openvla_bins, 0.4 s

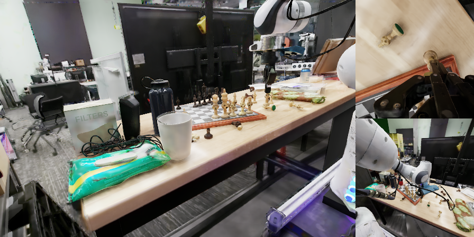R 400 -127 766, 9 94 32, -22 33 -92, 7. Camera 273, -9 -95 -31

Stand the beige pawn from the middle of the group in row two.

95 96 144 132 164 142 0
